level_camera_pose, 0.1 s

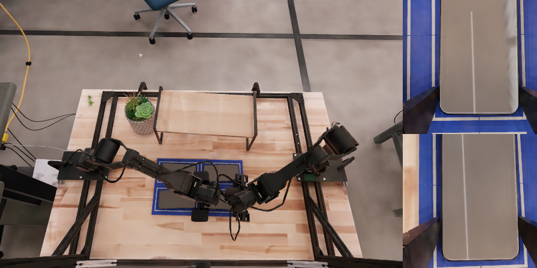R 134 1001 167, -41 91 1, 5 1 100, 70. L 29 1001 170, 36 93 -2, -3 -1 -100, 71. Camera 1028, 1 91 42, 100 -1 0
R533750292459591501505501600070 L507750293536593498497499400071

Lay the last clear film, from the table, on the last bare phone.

R533751292459591501505501600060 L507751293536593498497499400060
